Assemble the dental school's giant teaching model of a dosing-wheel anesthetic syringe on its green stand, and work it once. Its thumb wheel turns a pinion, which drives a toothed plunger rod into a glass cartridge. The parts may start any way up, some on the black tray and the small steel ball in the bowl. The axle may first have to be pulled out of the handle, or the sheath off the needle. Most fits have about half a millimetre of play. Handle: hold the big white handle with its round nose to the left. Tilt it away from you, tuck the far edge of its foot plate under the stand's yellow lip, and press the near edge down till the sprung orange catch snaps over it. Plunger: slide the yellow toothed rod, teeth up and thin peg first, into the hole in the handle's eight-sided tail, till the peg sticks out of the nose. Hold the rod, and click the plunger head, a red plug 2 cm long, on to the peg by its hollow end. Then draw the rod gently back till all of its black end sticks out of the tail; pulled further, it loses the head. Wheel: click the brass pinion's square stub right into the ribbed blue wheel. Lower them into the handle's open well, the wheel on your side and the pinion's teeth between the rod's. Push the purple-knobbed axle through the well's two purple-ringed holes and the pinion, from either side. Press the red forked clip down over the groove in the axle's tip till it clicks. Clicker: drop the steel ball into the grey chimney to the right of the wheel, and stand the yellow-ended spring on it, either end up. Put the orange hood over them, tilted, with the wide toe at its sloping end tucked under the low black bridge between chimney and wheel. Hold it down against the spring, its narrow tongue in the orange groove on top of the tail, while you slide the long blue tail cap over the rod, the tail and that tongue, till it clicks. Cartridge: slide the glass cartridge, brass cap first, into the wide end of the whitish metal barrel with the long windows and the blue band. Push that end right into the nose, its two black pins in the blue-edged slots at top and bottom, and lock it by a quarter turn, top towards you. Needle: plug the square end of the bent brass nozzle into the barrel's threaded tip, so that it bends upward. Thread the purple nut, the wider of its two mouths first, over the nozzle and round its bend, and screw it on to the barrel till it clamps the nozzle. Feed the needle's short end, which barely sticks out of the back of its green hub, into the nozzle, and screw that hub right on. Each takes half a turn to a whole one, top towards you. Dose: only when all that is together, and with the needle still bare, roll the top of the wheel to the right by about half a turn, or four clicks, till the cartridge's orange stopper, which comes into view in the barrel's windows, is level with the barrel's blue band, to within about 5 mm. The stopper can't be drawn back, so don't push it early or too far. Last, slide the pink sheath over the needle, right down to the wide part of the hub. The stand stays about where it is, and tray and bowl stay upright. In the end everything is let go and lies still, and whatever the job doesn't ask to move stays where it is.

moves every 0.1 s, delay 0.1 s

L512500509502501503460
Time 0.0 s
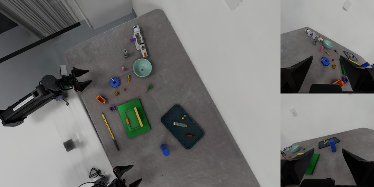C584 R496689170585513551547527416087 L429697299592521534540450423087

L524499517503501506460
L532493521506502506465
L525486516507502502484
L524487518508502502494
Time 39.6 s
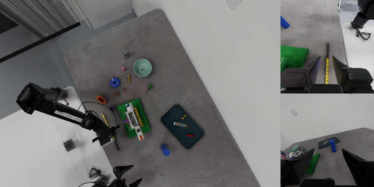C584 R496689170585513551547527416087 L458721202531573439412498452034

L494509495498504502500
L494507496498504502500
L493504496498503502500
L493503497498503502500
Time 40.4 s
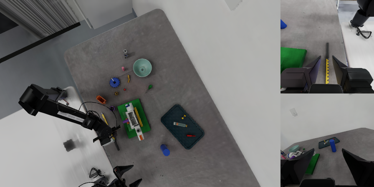C584 R496689170585513551547527416087 L458724201531572437411499455034

L494502498498502503500
L494502498499502503500
L494502498499502503500
L494503498499502503500
L494503498498502502500
L494502498498502502500
L494502498498502502500
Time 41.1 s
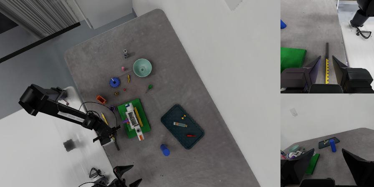C584 R496689170585513551547527416087 L458724201531572437411498455034

L493502498499502503500
L493502498499502503500
L493502498499502503500
L494502498499502503500
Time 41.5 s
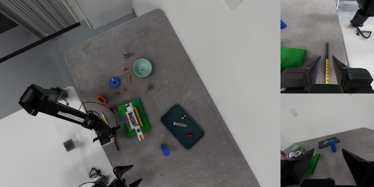C584 R496689170585513551547527416087 L458724201530572437411498455034

L494502498498502502500
L495501498
L496501498
L496501499
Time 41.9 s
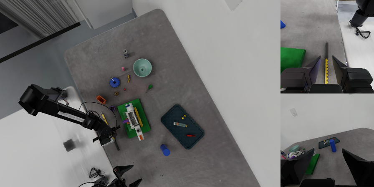C584 R496689170585513551547527416087 L458724201530572437411498455034

L496501499
L496501499
L496501499
L496501499
L497501499
L498501500
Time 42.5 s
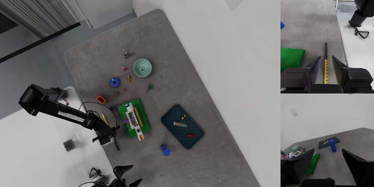C584 R496689170585513551547527416087 L457724201529571436410497456034

hold
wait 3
L502507496
L504512493
L504513493
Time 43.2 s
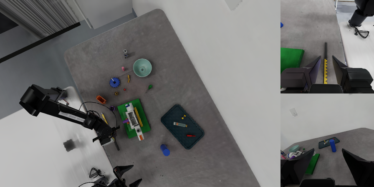C584 R496689170585513551547527416087 L457726200528571436410496457034

L505508493
L505506494
L504506495
L504506495
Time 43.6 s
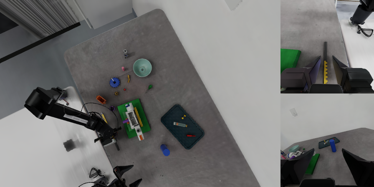C584 R496689170585513551547527416087 L458730198527571435410496457034

L505506495500499498500
L504504496
L504503497
L503505498
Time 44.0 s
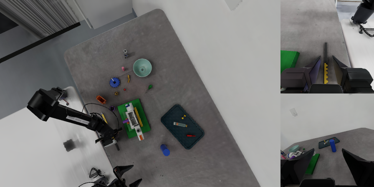C584 R496689170585513551547527416087 L459732197528570435410497457034

L502505499
L502501499
L502500499501499500467
L501501499501499500467
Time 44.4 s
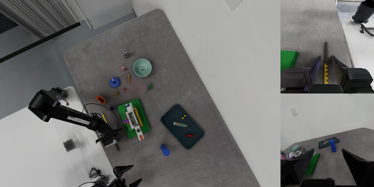C584 R496689170585513551547527416087 L459733197528570435410497457027

L501501499501499500481
L501501500501499500492
L501501500501499500492
L501501500501499500492
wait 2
